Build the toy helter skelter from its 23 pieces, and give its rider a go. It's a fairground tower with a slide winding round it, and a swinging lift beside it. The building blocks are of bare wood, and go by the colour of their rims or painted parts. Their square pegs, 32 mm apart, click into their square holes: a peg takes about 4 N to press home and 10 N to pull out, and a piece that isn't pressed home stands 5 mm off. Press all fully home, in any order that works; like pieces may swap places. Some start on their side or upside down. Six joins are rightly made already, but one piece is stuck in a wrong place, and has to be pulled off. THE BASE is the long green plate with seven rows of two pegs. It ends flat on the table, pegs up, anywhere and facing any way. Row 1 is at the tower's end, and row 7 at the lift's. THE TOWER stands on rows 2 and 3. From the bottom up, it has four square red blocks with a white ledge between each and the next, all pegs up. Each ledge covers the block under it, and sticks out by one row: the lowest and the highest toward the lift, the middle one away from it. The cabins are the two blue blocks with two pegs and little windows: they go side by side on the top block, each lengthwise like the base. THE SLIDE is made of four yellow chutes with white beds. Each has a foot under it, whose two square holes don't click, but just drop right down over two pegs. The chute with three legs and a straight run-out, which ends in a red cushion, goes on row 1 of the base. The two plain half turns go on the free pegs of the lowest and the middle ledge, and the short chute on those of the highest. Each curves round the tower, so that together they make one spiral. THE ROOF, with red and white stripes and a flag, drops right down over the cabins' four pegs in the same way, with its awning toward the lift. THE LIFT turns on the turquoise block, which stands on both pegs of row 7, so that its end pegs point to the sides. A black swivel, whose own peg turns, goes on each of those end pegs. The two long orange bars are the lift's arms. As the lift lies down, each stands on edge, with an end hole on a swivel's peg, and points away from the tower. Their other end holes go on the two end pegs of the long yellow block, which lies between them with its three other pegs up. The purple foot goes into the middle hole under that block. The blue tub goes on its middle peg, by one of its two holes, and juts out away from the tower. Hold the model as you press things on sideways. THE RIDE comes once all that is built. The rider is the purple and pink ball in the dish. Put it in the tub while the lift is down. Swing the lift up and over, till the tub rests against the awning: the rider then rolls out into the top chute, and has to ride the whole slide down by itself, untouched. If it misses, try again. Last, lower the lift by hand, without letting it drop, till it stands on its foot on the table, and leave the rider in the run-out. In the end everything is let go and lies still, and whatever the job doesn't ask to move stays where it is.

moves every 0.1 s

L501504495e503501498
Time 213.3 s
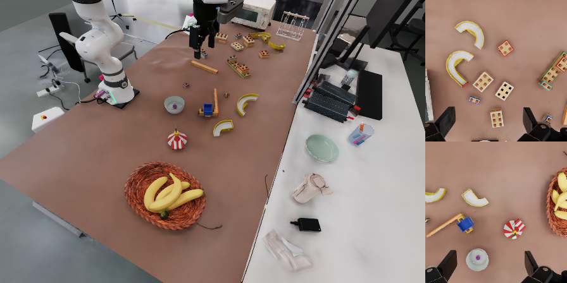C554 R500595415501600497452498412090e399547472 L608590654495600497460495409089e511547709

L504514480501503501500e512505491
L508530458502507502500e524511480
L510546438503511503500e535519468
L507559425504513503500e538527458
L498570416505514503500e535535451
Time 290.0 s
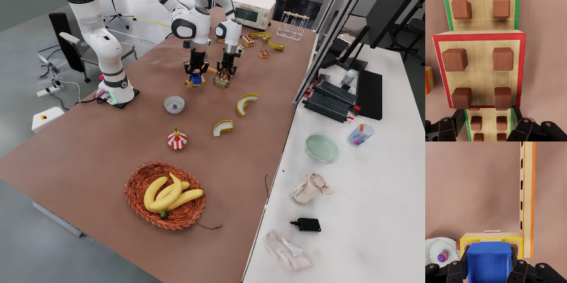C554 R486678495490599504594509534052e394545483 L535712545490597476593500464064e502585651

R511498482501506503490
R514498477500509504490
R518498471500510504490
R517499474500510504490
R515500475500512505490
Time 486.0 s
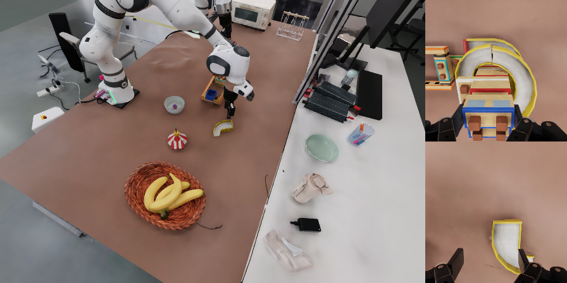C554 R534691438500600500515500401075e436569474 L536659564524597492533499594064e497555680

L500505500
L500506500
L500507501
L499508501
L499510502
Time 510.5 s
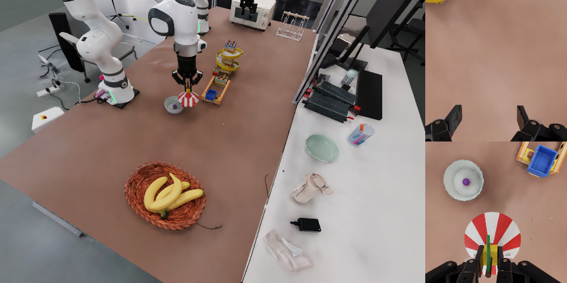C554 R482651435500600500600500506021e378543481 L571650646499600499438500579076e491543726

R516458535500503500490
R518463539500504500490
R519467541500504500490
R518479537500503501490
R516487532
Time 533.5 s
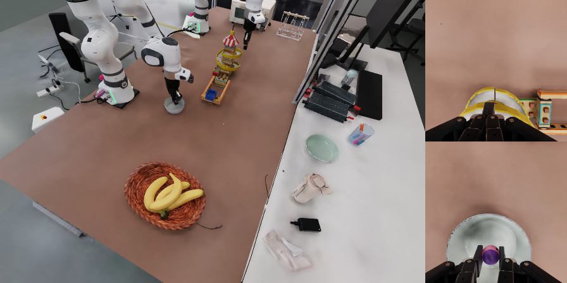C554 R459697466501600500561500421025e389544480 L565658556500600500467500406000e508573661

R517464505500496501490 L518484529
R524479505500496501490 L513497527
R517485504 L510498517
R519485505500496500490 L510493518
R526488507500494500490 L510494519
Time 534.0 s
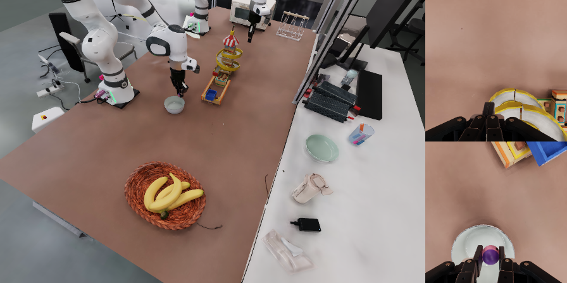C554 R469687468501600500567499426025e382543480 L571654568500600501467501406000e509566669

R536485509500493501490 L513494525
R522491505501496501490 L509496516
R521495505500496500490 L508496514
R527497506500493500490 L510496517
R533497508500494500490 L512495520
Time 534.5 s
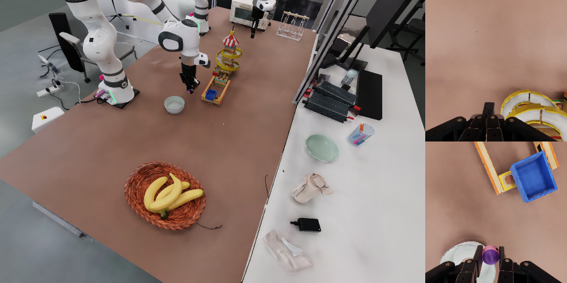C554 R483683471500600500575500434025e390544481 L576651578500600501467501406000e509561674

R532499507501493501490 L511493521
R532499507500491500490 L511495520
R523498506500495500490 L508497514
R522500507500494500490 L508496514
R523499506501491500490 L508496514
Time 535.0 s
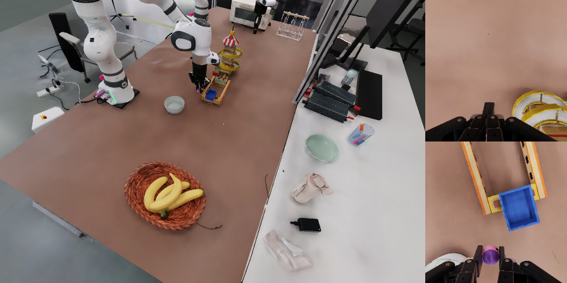C554 R495683474500600500583500445025e401547483 L581649586500600501467501406000e509558680

R530499507501490500490 L511495519
R527501508500491501490 L511494519
R523501506500491500490 L507496514
R520500506500490500490 L507497512
R512500503501494500490 L505498507
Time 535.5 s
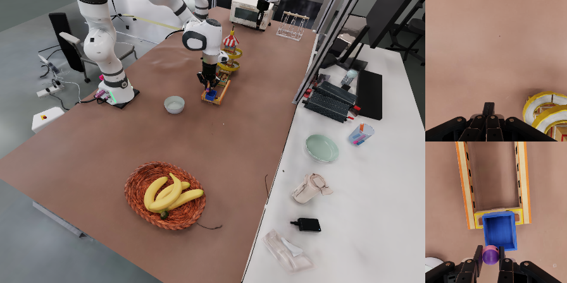C554 R507683477500600500591500460025e410550485 L585647594500600500467501406000e509555684

R510502504501494500490 L505498507
R510503504500493500490 L504498507
R511504504500495500490 L504498507
R507506502 L503498505
R503506501 L501500503
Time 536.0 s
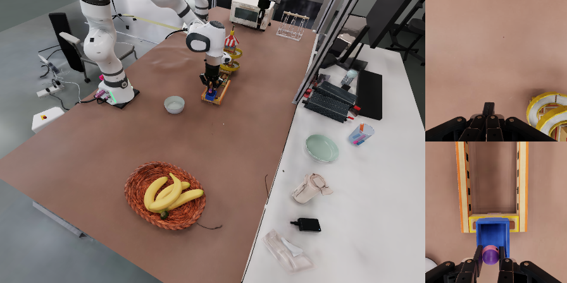C554 R510685477499600500594501467025e414552485 L587646597500600500467501406000e509554686

R503506502 L502500503
R503507503 L502499503
R503507502501499500490 L503499503
R503507502 L502499504
R503504502 L502499503
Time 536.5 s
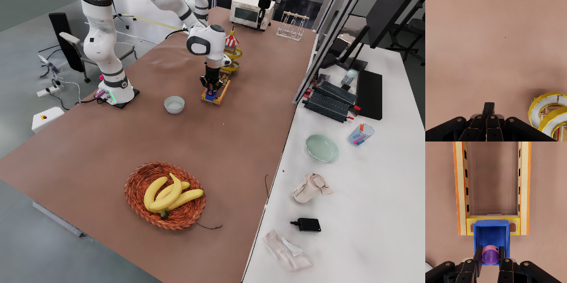C554 R511689477499600500595501468025e416553485 L587645598500600500467501406000e509554687

R503500502
R502498502
R501499502
R501499502
R501499502
hold
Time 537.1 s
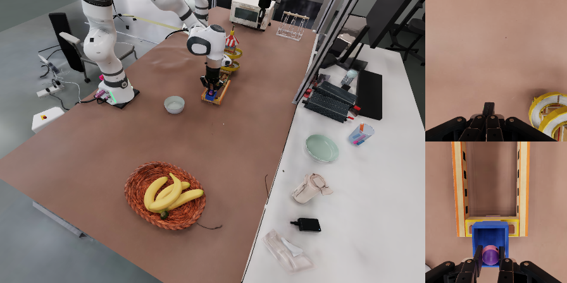C554 R511689478499600500595501468025e416553485 L588645599500600500467500406000e509554687

hold
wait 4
R500500500500500500540
R500499500500500500540
R499499498504500498540
R497499496509500496534
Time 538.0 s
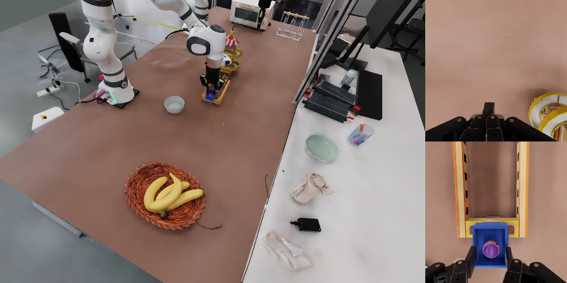C554 R511689478500600502595501468043e416553485 L588645599500600500467500406000e509554687

R496500492511500495525
R496500493511500495517
R499508499507500497508
R500516501
R501519502
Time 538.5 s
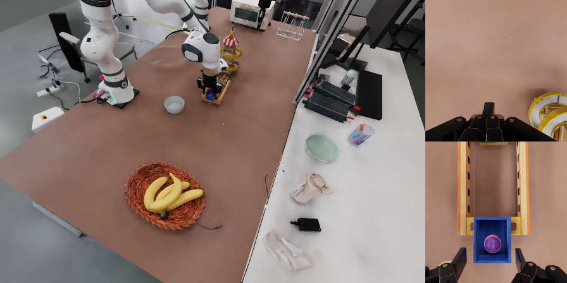C554 R510692475505598517595501468068e416553481 L588645599500600500467500406000e509554687

R502511501
R501506499
R501507499
R500510499
R501510499
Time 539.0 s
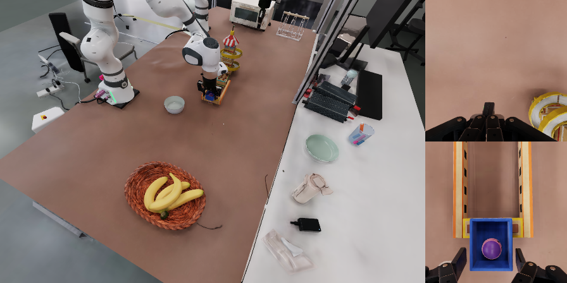C554 R510696475505598517595500468068e419555481 L588645599500600500467500406000e509554687

R501508500
R501508500
R501507499
R502504499
R502501499
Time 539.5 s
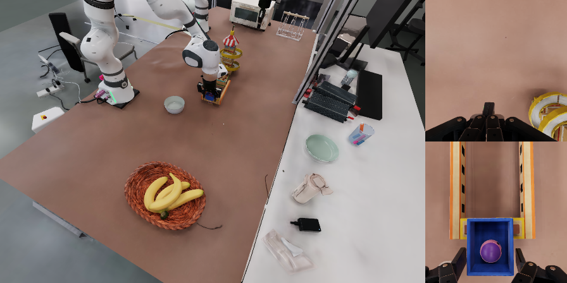C554 R510699475506598517595500468068e420556481 L588645599500600500467500406000e509554687

hold
hold
hold
hold
R500500500499500500460
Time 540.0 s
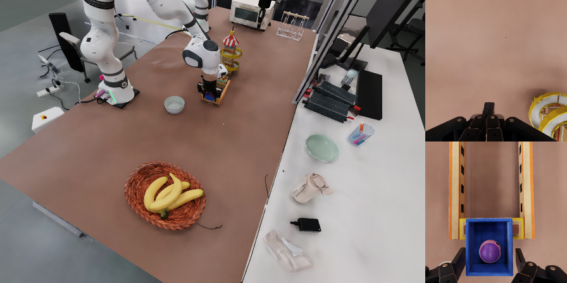C554 R510699475506598517595500468067e421556481 L588645599500600500467500406000e509554687

R500500500499500500460
R500500500500500500460
R500500499500500500460
R499500499500501500460
R499500499500501500460
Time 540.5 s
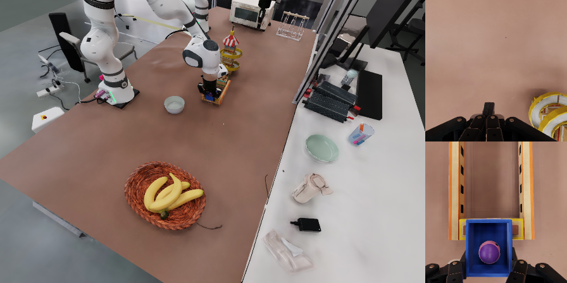C554 R510699475506598517595500468053e420556481 L588645599500600500467500406000e509554687

R499500499500500500460
R500495501
R500490502499500500490
R501483503
R501480505
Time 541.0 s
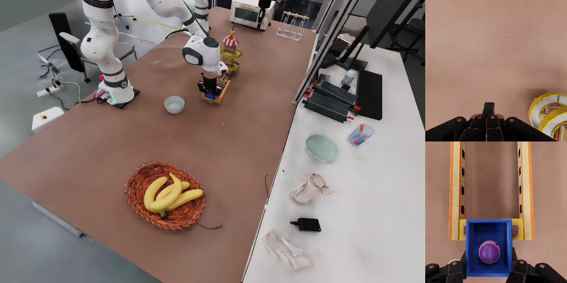C554 R510695476506599516595500467053e418554482 L588645599500600500467500406000e509554687

R502479506499500501490
R502480506
R503478508
R503477509499500500490
R504476511
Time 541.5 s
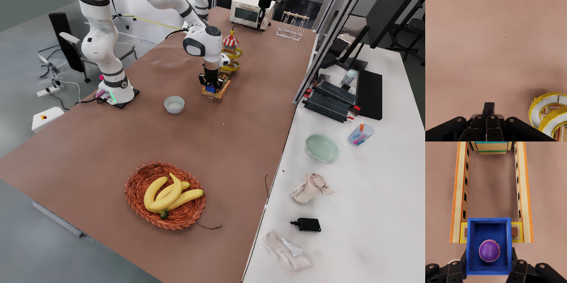C554 R511685479505599514594500467053e413551483 L588645599500600500467500406000e509554687

R505476512
R505476513499500501490
R506476514
R506476516498500501490
R507476518
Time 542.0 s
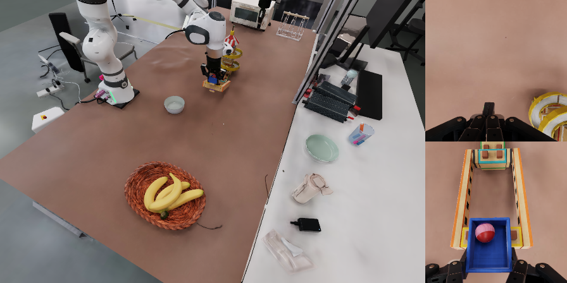C554 R514674485504599511594500467053e408549484 L588645599500600500467500406000e509554687

R507477520
R508477521499500500490
R509478522
R509479524498500501490
R510481525
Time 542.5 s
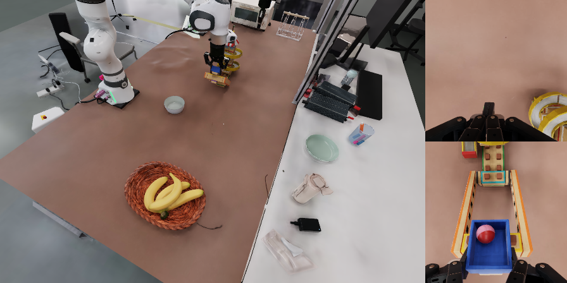C554 R517663495503600509594500467053e407549486 L588645599500600500467500406000e509554687

R510482526
R510484526499500500490
R510486526498499501490
R511487527
R511488528499500501490
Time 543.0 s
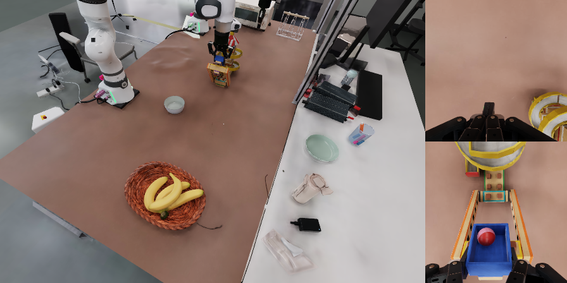C554 R521656506502600507595500467053e408549489 L588645599500600500467500406000e509554687

R511491528
R511492528498500500490
R511494527
R511495527498500501490
R510497527
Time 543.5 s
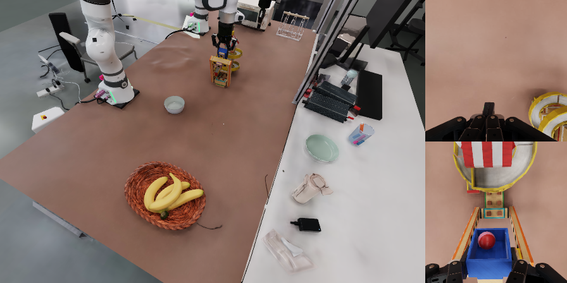C554 R526652521501600504594500467053e413552493 L588645599500600500467500406000e509554687

R510498526
R510500525499499500490
R510501524
R510502524498500501490
R509503522
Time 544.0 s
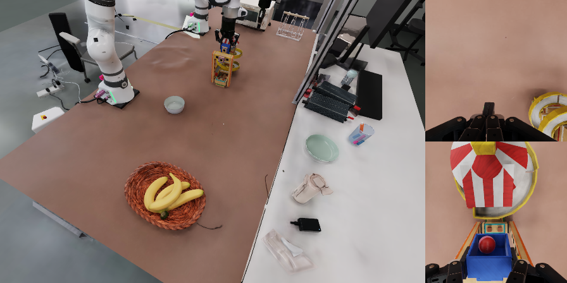C554 R530652533501600502594500467053e419556497 L588645599500600500467500406000e509554687

R508504520
R507504518
R505503511
R504503509499500500490
R504503508
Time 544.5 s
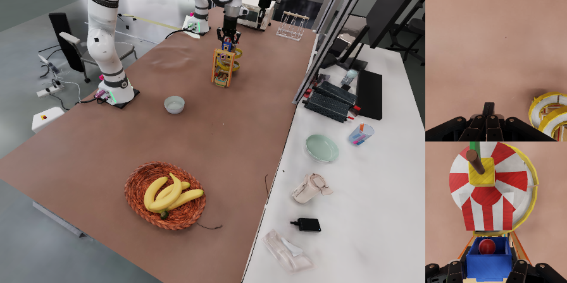C554 R533653540500600501594500467053e423560500 L588645599500600500467500406000e509554687

R504503510
R503503507499500501490
R502503505
R503503507
R503503508
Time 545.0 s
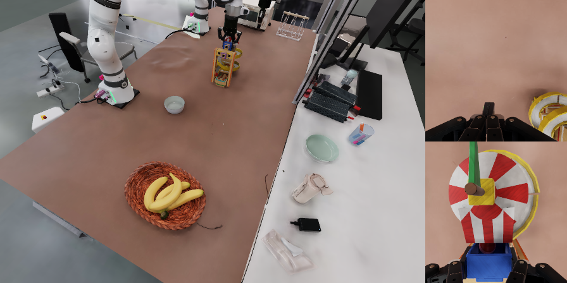C554 R534654543500600501594500467053e425562501 L588645599500600500467500406000e509554687

R503503507
R502502503
R501502501
hold
hold
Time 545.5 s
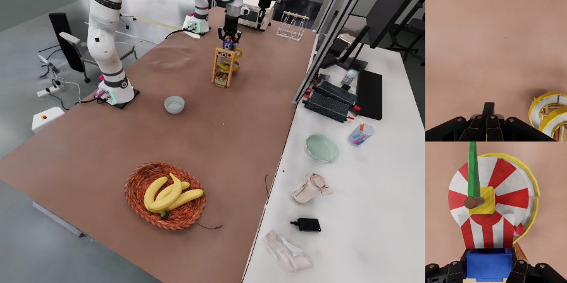C554 R534654544500600500594500467053e426562502 L588645599500600500467500406000e509554687

hold
hold
hold
hold
hold
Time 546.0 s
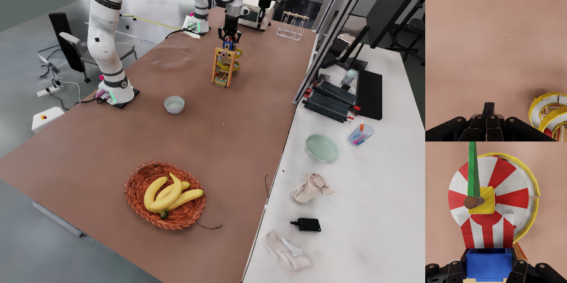C554 R534654544500600500594500467053e426562502 L588645599500600500467500406000e509554687

hold
hold
hold
hold
hold
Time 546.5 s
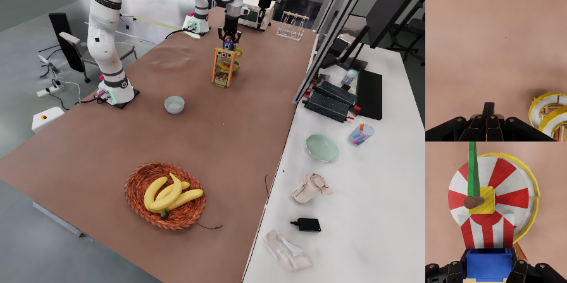C554 R534654544500600500594500467053e426563502 L588645599500600500467500406000e509554687

hold
hold
hold
hold
hold
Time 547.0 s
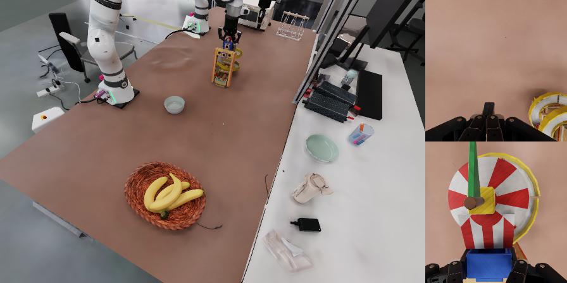C554 R534654544500600500594500467053e426563502 L588645599500600500467500406000e509554687

hold
hold
hold
hold
hold
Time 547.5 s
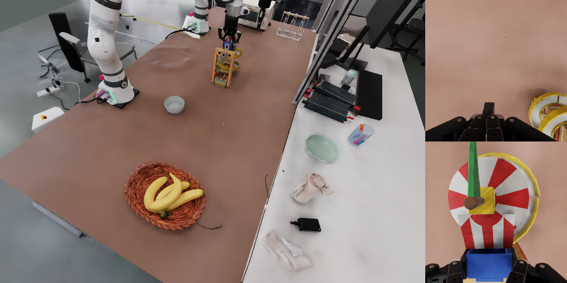C554 R534654544500600500594500467053e426563502 L588645599500600500467500406000e509554687

hold
R498499493
R495497487
R493495481
R492495480501499499490
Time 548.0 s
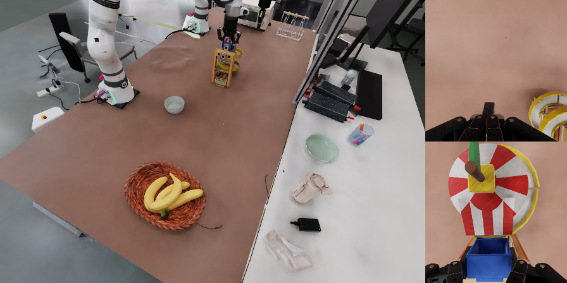C554 R533653540500600501594500467053e424560500 L588645599500600500467500406000e509554687

R492496480
R491497478
R491498476501500499490
R491499476
R490500474502500499490
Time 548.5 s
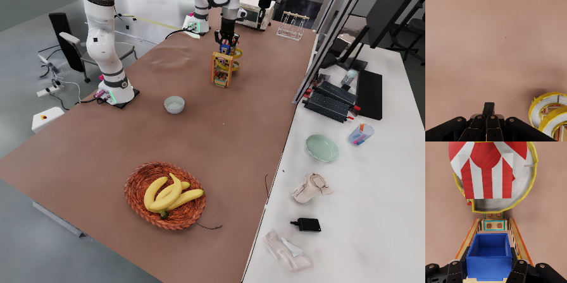C554 R529652528501600503594500467053e417555495 L588645599500600500467500406000e509554687

R490501474
R489503473
R489504473501499499490
R489506473502499499490
R489507472
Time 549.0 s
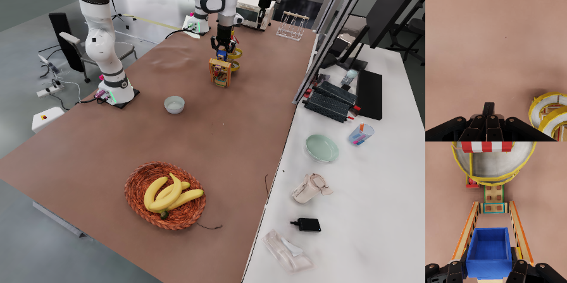C554 R524654514502600505594500467053e411551491 L588645599500600500467500406000e509554687

R489509472502500499490
R489510474
R489513474502499499490
R490514475502499499490
R490516476
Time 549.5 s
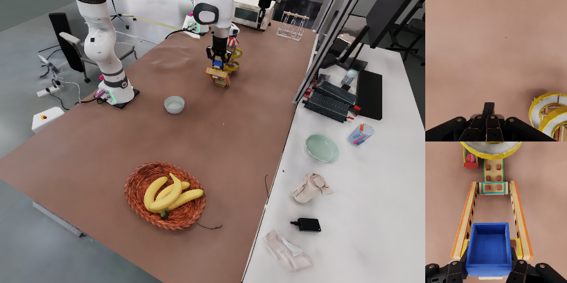C554 R519661499502600508594500467053e407549487 L588645599500600500467500406000e509554687

R490517476502500499490
R491518478
R491519479503500499490
R492520480
R492522481502499499490
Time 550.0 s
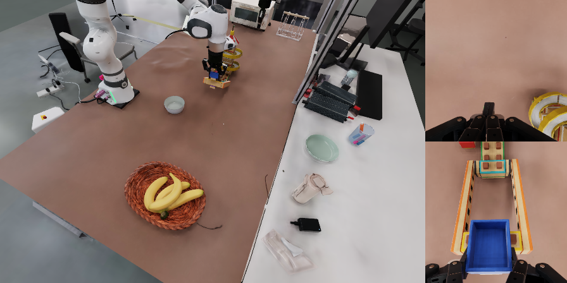C554 R514672488504599511594500467053e408549485 L588645599500600500467500406000e509554687

R493522482
R494522484502499499490
R495522486
R495522487502500499490
R495522489
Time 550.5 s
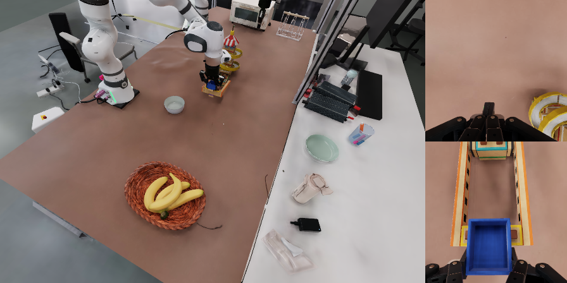C554 R512684480505599513594500467053e412551483 L588645599500600500467500406000e509554687

R496521490
R497520491501499499490
R498518493
R499511495
R499508496501500500490
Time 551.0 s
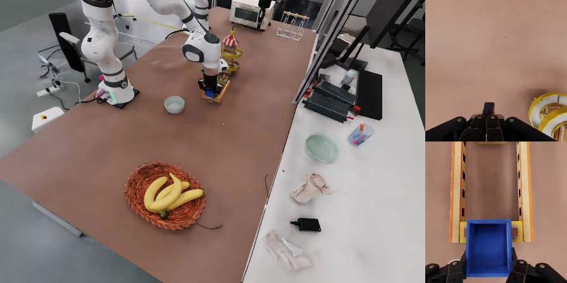C554 R510694477505599514594500467053e417554482 L588645599500600500467500406000e509554687

R499507497
R499509496
R500507497
R500505497
R500504498
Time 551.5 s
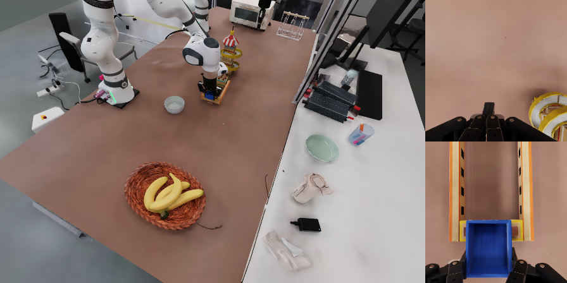C554 R510697476505599515594500467052e420555482 L588645599500600500467500406000e509554687

R500506497501500499490
R500506497
R500504498
R500503499
R500503499
R500503499
R500503499
R500503499
R500503499
R500503499
R500503499
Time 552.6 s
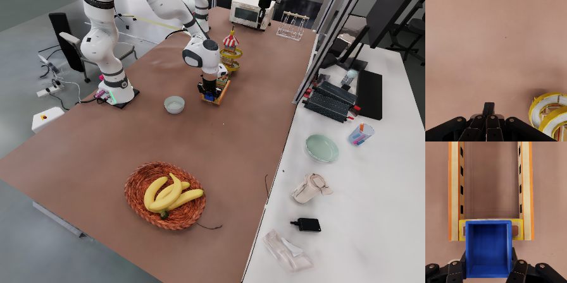C554 R510699476506599516594500467052e420556481 L588645599500600500467500406000e509554687

R500503499500500500514
R500503499500500500511
R500503499500500500511
R501501499500499500505
R500477498
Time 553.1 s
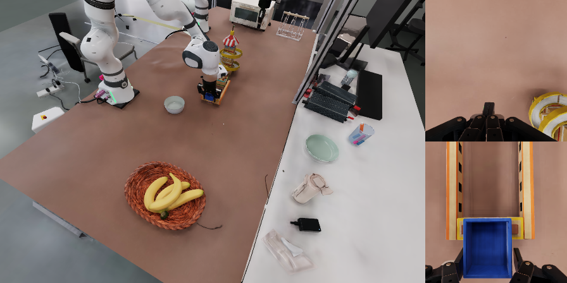C554 R510699475506599516595500467063e420555481 L588645599500600500467500406000e509554687

R498457495
R495445491
R493450491
R494456492
R496454492
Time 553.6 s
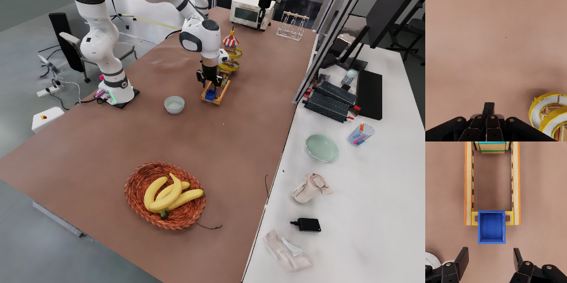C554 R509674471506598516595500468063e406548481 L588645599500600500467500406000e509554687

R497471495
R498492498
R499508500
R501503500
R500497500
